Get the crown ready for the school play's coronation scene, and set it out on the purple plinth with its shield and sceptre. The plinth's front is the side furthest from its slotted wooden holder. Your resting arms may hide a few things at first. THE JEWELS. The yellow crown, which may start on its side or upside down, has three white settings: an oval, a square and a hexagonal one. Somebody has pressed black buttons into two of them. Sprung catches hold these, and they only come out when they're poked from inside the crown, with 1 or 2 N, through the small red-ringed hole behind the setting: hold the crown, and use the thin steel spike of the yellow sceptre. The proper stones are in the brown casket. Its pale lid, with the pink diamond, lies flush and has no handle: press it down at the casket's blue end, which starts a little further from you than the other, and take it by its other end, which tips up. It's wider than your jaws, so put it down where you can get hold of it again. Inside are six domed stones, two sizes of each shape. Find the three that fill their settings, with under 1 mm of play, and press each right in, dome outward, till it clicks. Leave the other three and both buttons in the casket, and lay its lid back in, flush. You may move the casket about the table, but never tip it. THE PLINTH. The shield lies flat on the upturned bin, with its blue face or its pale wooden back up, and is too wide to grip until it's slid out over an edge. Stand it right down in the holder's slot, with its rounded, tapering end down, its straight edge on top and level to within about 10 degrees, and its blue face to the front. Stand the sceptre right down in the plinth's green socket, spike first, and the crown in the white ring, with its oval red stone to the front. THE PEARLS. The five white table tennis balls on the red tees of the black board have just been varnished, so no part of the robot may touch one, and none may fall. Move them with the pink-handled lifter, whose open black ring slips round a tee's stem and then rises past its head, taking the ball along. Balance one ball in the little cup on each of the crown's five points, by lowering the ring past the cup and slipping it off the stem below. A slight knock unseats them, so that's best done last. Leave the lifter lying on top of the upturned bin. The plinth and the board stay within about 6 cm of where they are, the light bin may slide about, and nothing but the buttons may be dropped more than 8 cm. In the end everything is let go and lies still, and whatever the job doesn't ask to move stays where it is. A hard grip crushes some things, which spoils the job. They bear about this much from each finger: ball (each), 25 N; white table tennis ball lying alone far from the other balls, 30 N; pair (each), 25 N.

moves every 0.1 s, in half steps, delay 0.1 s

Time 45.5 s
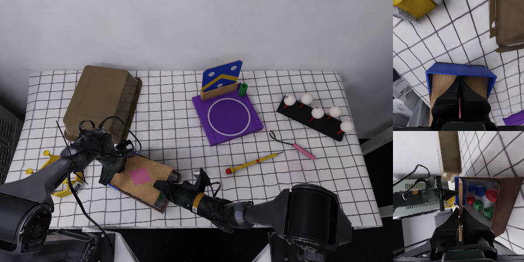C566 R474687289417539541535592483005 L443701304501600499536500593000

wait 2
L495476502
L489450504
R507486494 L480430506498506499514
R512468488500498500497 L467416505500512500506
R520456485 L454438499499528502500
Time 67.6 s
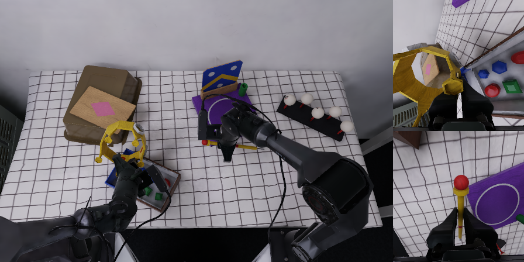C566 R524692322496599511507489599010 L456686306491567574541570441005

R449492525499526517491
R446490528498526519491
R437488533496530523491
R448492527495524520491
R443490529495526522491
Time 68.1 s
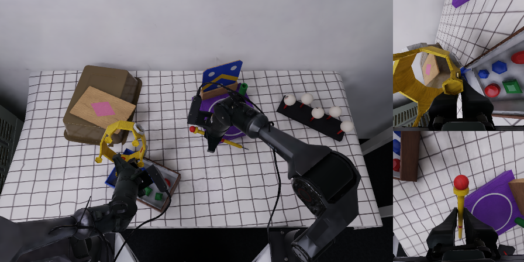C566 R511688329483598512528493596010 L456686306491567574541570441005

R437486533496530524491
R447488529495526520491
R444486532495526522491
R435484537493528525491
R447488529493524521491
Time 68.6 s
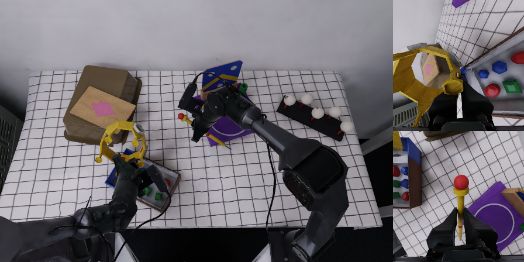C566 R501684336471595514543500590010 L456686306491567574541570441005

R446486526493524521491
R440484530492526523491
R431478537489530528491
R424474538488532532491
R445482525491524525491
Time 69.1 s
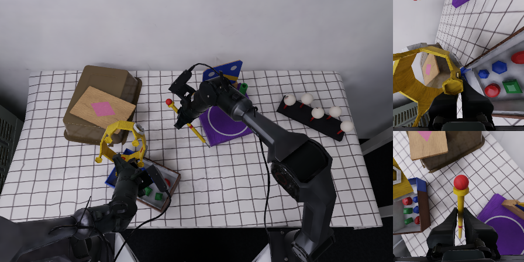C566 R488679343458589516557513581010 L456686306491567574541570441005

R445482525488522526491
R437476533487524529491
R450482528491520525491
R448480527488522526491
R439476532487524529491
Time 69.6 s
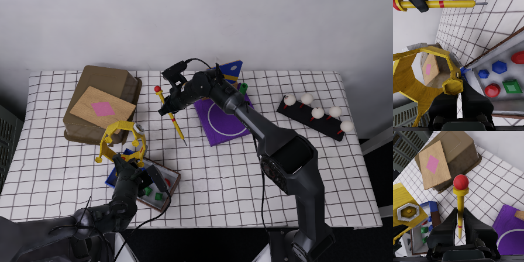C566 R477674348445582516565530570010 L456686306491567574541570441005

R427470540482528536491
R425466541480528539491
R426468537478526538491
R430470534476526538491
R434472529476524539491
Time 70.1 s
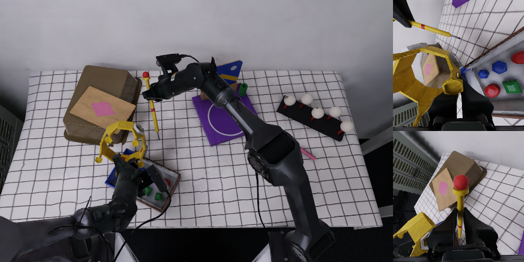C566 R462668356429568517565555552010 L456686306491567574541570441005

R436474526474522539491
R444480523476518533491
R453484521481516529491
R473486501487510518491
R489486486493506510491
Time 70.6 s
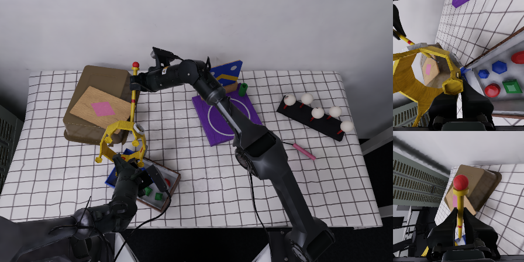C566 R453665358419557516558573536010 L456686306491567574541570441005

R493492471498504505491
R492494459
R490502458505502504491
R490510465505504504491
R491514472
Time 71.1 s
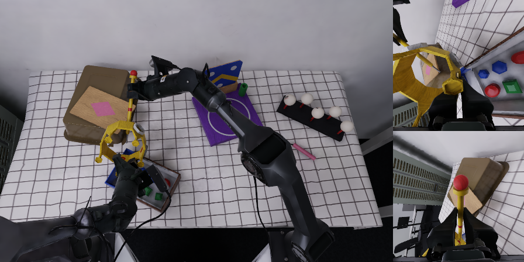C566 R452666350419556515558574535010 L456686306491567574541570441005

R494510484
R496506489
R497504492
R497504492
R498504490
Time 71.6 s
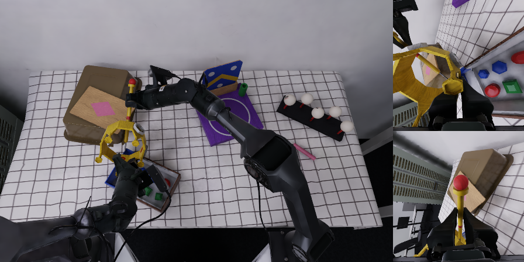C566 R451669345418556516557574535011 L456686306491567574541570441005

R496506489
R496506489
R498502495
hold
R500498504
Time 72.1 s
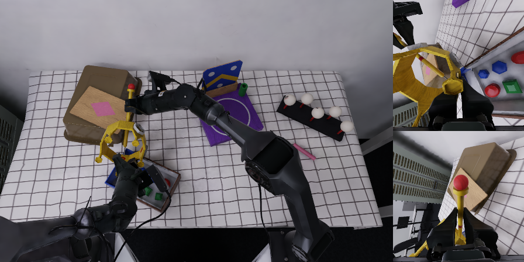C566 R451670343418555516557574535011 L456686306491567574541570441005

R501496507
R502498505
R500498504
hold
hold
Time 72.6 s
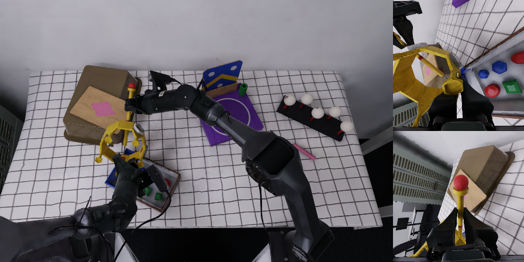C566 R451669344418555518557574535011 L456686306491567574541570441005

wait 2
R501498494498498499491
R499494488
R499494488
R500498491
R501504494
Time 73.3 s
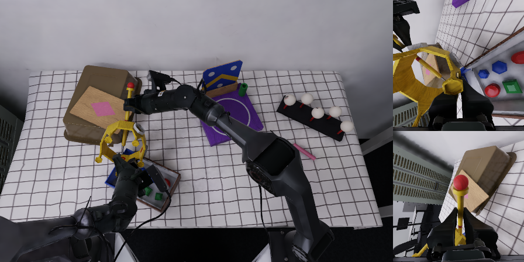C566 R450668343418554518557574536011 L456686306491567574541570441005

R502506496
R503506497
R502506496
R502504496
R501504498
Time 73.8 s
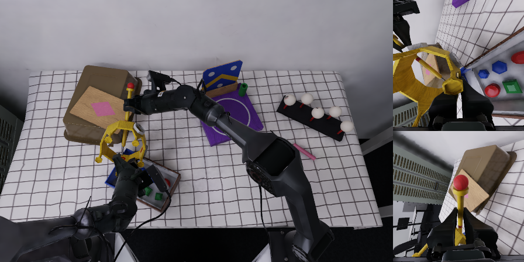C566 R451668342418555517557574535011 L456686306491567574541570441005

hold
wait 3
R501504498
R502506496
R502506496
R499500497502498501491
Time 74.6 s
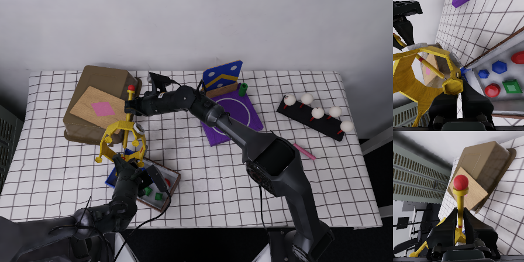C566 R451671341419556516558574535011 L456686306491567574541570441005

R495496498
R494494495
R493496492
R493500490503498503491
R491502487
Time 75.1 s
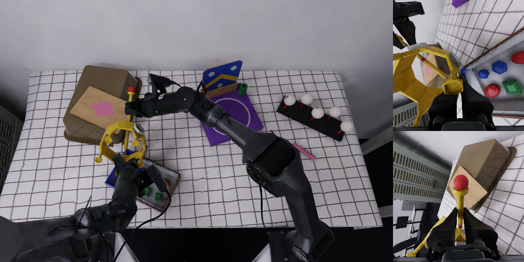C566 R451671341419556516558574536011 L456686306491567574541570441005

R488506483502496501491
R488506483
R488508479
R485512476500496500491
R484516473500494500491
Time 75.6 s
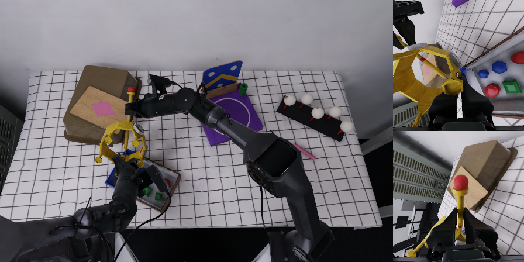C566 R451670340418555517557573537011 L456686306490567573541570441005

R484516473499494502491
R485514476497494501491
R487514476498494499491
R487514476496494498491 L503498503
R487514476496496498491 L504498502
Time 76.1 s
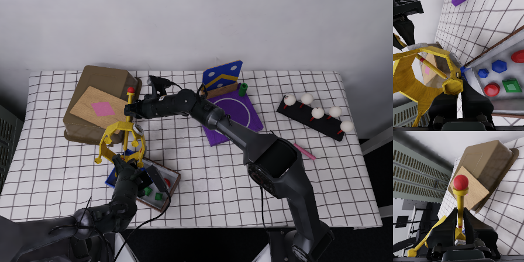C566 R451670340418554517556574538011 L456686306490568573541570441005

R487514476496496498491
R488514479 L504498502
R489512480 L504496502
R492512483 L505496502
R493510486 L505496502
R493510486 L505496502
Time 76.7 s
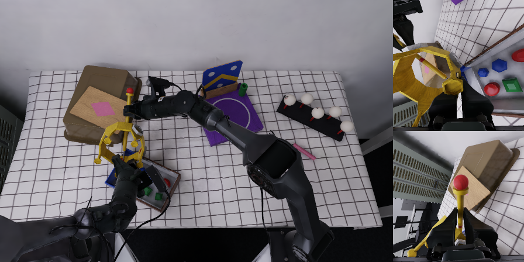C566 R450671340418554518556573538011 L455687306489568573542570441005

R495510487 L505496502
R495508487 L505496502
R494508489 L505496502
R496508489 L505496502
R496508489 L504496502
R496508489 L504496502
R496508489 L504496502
R496508489 L504498502
R496508489 L504496502
R496508489 L504496502
R496508489 L504498502
R496508489 L504498502
R497508488 L504498502
R497508488
R503502499
R506500507496500498491
R506498507
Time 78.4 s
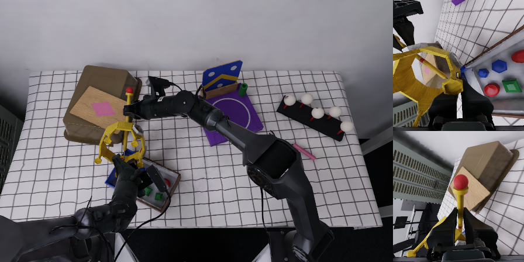C566 R450670340418554519557573538010 L456686306490567573541570442005

R508494512496500500491
R510490518496502500491 L496502498
R512486523 L496504498
R514482528498504499491 L495504498
R514484526 L495504496
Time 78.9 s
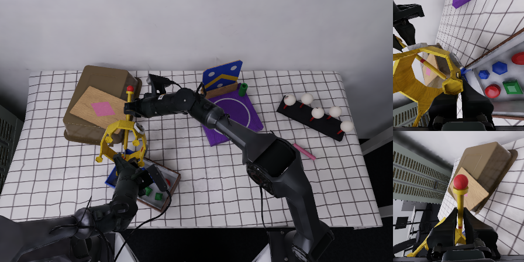C566 R450670341418555517557574536010 L457685307492566574541570442005

R513486524 L494506495
R514484526504504502491 L487508494
R518474537507508503491 L482514492496494500496
R521468545509510504491 L482514492496494500496
R521468545509510504491 L484514491496494500496
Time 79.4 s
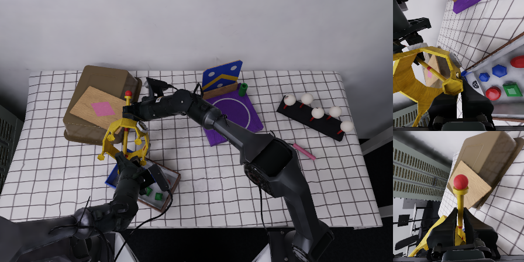C566 R449672338419557513557574535010 L458684307493566575540571442005

R522470543509510504491 L486512492496494500496
R518472537507508503491 L488512492496496500496
R515472531507506503491 L491510496
R510476522507504503491 L495506498
R504488511
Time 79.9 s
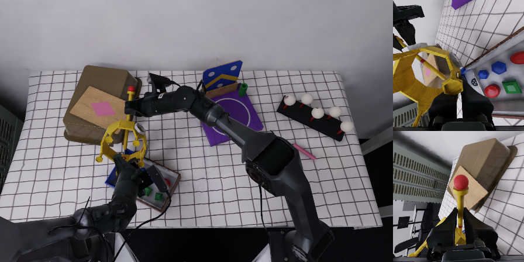C566 R452669342418555516557574534011 L456686306491567573541570441005

L504498502
R498504499 L504498502
R498504499 L504496502
R498504499 L504498502
R498504499 L504498502
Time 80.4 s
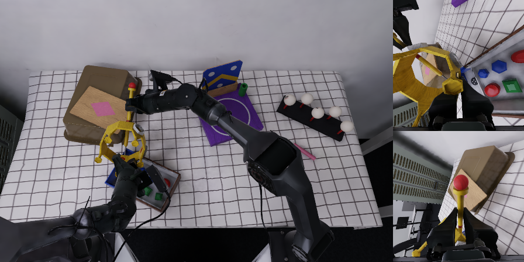C566 R452668343418555517557574536011 L456686306491567573541570441005

R498504499 L504498502
R500504500 L504498502
R500504500 L504498502
R500504500 L504498502
R498504499
R491506491
R484510482498498499491
R484510482
R488512483
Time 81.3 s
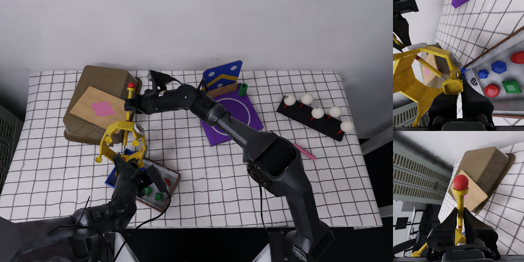C566 R450668342418555517557573537011 L456686306491567573541570441005

R494514489496498498491
R498516490
R496516489
R495516487498496499491
R492514483
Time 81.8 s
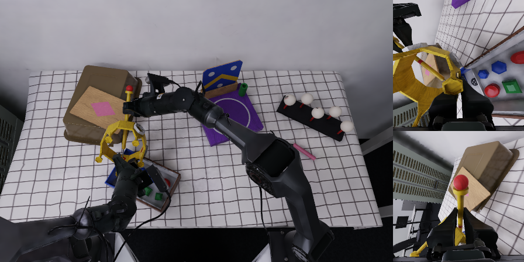C566 R450670340418555516557573537011 L456686306491567573541570441005

R491516481
R492514483
R492512483498496499491
R494510484
R494510484
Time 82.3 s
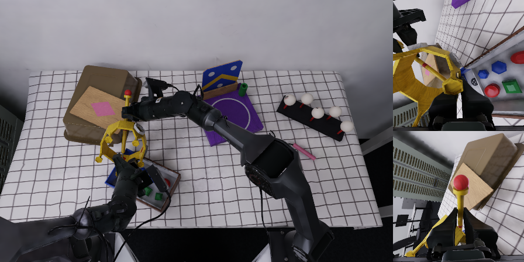C566 R449671338418555515556573538011 L456686306491567573541570441005

R493510486
R494504489
R496502494
R498502495
R498502495
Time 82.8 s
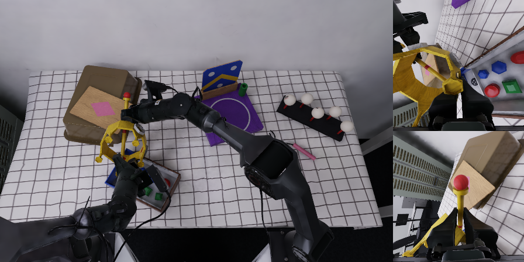C566 R448673336418555514556573538011 L456686306491567573541570441005

R498502495
R498502495
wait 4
R508490517500502500491
R517482534500506500491
R519472546499506502491
R522468554499508502491
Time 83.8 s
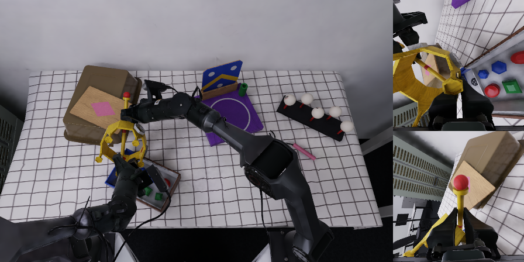C566 R449671339418555515556573538011 L456686306492567573541570441005

R520462564
R519458570
R517474549
R517486549
R513490554500498496491
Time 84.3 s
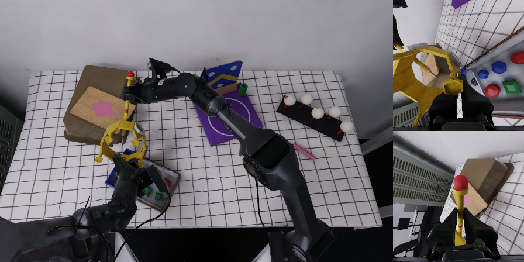C566 R451662352417553518556575537011 L456686306492567573541570441005

R512500551 L493498501501504507496
R516510547501502494491 L488498503500508515496
R515514531498502495491 L481496503499516526496
R510512518 L474494504499522532496
R507508508 L471492502499524537496
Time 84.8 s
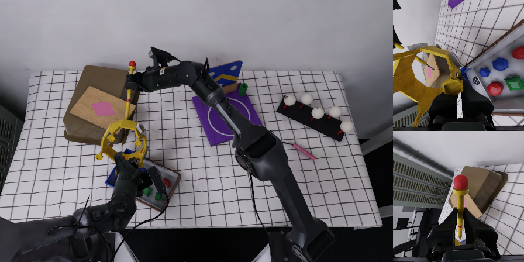C566 R452663358418554517557574537011 L455685307491567574525573437005

R508504506 L467492500498526539496
R508502506 L465492500497526540496
R508502506 L462494501498526543496
R508502506 L461494500496526542496
R505502504 L459494499496526542496
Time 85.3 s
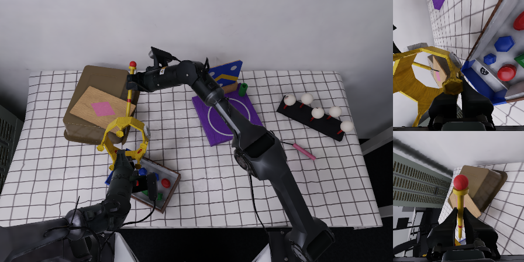C566 R452663359418555517557573537011 L451684308489566575490574433005

R503502503 L461494498495526544496
L462496496495526544496
L462496496495524544496
L460496497494522541496
L460496495494522541496
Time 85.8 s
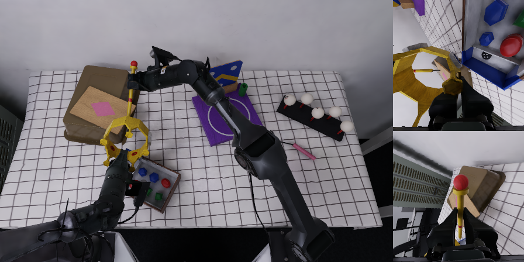C566 R453663359418555518557573536011 L446683308486564575456564437005

L461496493495522540496
L463498494493520539496
L463498494494520537496
L468498494494516532496
L468498492496514529496
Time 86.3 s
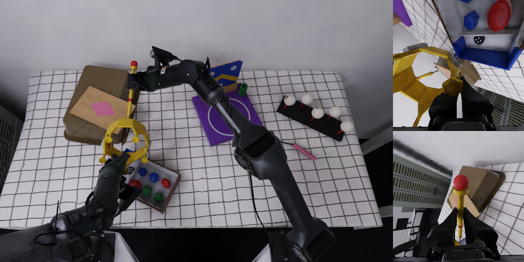C566 R453663359419555517557573536011 L442682307484564575433549444005

R498492486 L474500495496506518496
R496486474 L478500495498500510496
R495490458 L483502494499498506496
R490490449 L486502496
R485498445505498504491 L486502496
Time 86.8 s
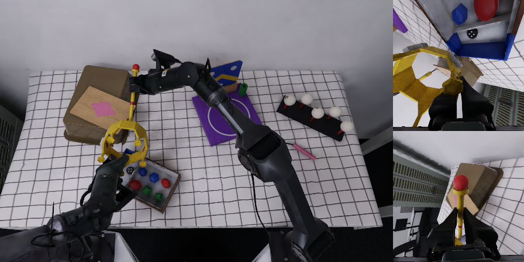C566 R454664355420557517560572535011 L440682307483563575427543447005

R485504451505498504491 L486500496
R487506461 L488500497
R488502473 L493500497
R490500478 L496502498
R491496481
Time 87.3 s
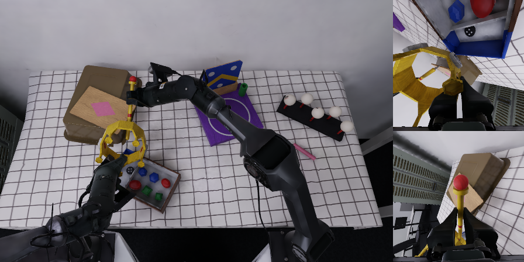C566 R452668347420557517559572536011 L439682307481563575427542446005

R493496481
R492496479
R492498479
R492498479
R494496484
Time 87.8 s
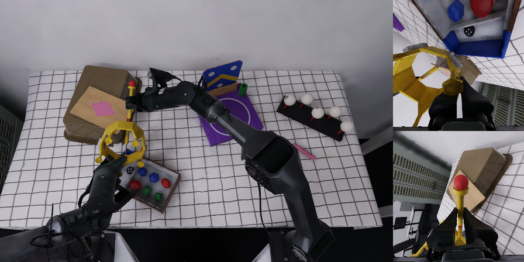C566 R452669344419557517559572536011 L439682307481563575427542446005

R494492489
R496490494
R496488494
R496488494
R496490494
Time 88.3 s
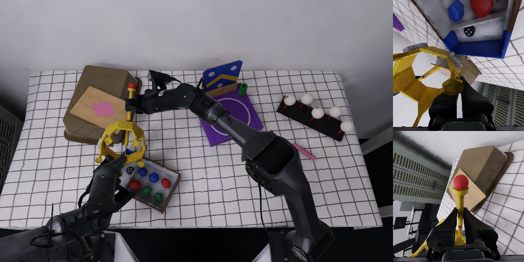C566 R451669343419556517558573537011 L439682307481563575427543446005

R496492494
R497496497
hold
hold
hold
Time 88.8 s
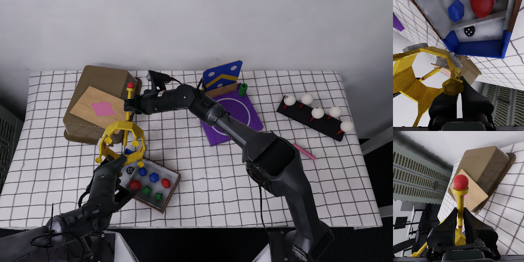C566 R451668343419555518558573537011 L439682307481563575428543446005

R496502494
R491504487500498500491
R491504487
R492504488
R497504492
R498504495
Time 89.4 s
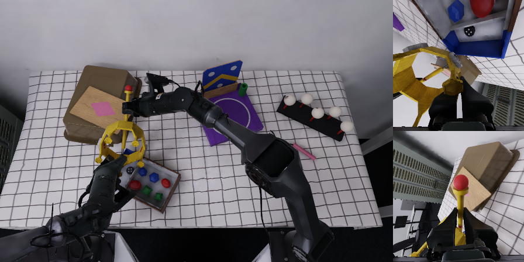C566 R450669340419556517557573538011 L439682307481563575428543446005

R496504494500498500491
R495504491
R494508489
R495510487498496499491
R495508487
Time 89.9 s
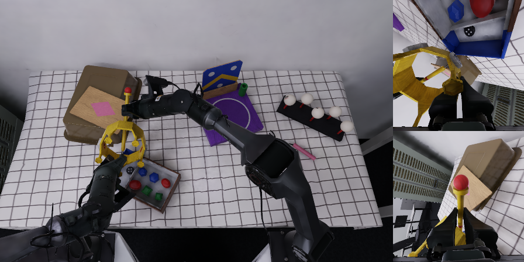C566 R449670339418555516557573538011 L439682307481563575427542446005

R494508484
R493512481498496499491
R492514479
R492512479498494499491
R493512481496494498491
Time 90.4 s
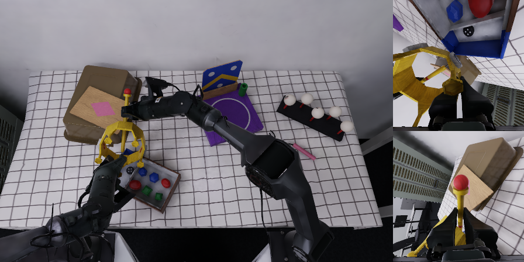C566 R448671338418555517557572539011 L438682307481563575427542446005

R495510482496494498491
R495508487
R497508488
R497508488
R496508489
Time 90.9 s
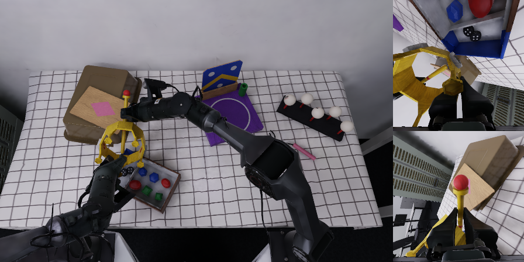C566 R448671338418555516556572540011 L439682307481563575427542446005

R497506492
R497506492
R498504495
R499502497
hold
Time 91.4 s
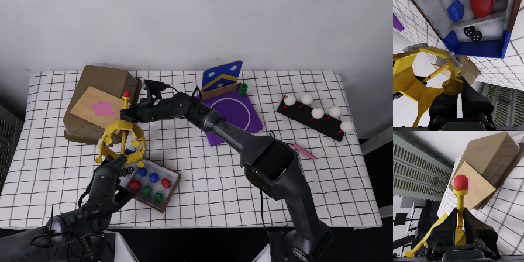C566 R448672337418556515556572540011 L439682307481563575427543446005

hold
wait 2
R508488517500504500491
R517478536500508500491
R522466554500510500491
R523454565502510501491
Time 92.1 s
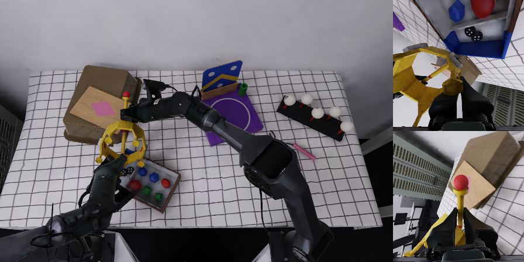C566 R448671338419557514557572539011 L439682307481563575428543446005

R527440587503510503491 L497502497
R527432596505508504491 L497502497
R527460600506508501491 L496502498
R528492598506508496491 L495502498
R534502561512512492491 L496502498
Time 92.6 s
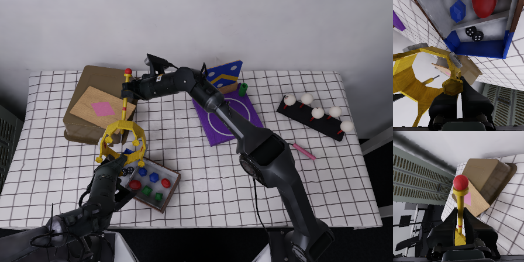C566 R451661354418555516557574537010 L439682307481563575428543446005

R542498528517516486491
R564488523526522486491
R580472527537524486491
R568470533535520491491
R574476540537520490491
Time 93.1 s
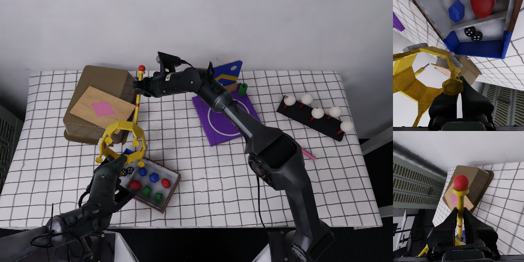C566 R462661355426560530567564538010 L439682307481563575427543446005

R583482544535522490491
R592486548536524488491
R599484553539524487491
R602482555539522487491
R603482553539522487491
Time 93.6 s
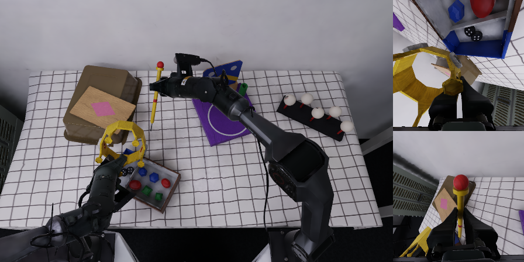C566 R478661359436559548576552539010 L439682307481563575428543446005

R579482544531518490491
R580480543531516490491
R587480540532516488491
R600480541535520485491
R582480537530516487491
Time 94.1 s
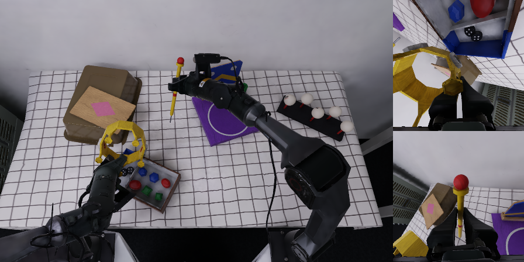C566 R491661363444556561583542538010 L439682307481563575428543446005

R582478537530516487491
R589478536533518486491
R602476537535520485491
R582476533530516487491
R581472534530514487491
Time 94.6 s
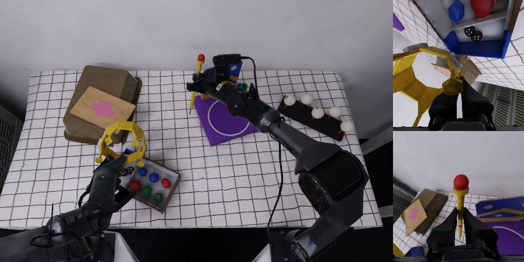C566 R506661368455551573589530534010 L439682307481563575428543446005

R587470535531516485491
R600470536534518483491
R575472529528514486491
R576470530527514488491
R584470532527516488491
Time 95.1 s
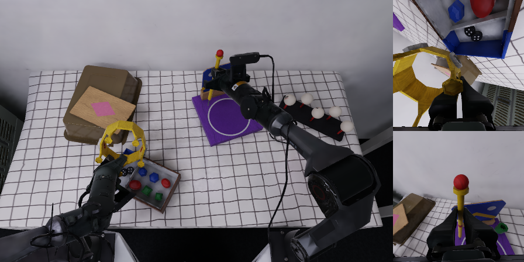C566 R519660372464545582593519531010 L439682307481563575428543446005

R599468534531520485491
R579468529527516488491
R575466527525514487491
R572466526523514488491
R573468524524514487491
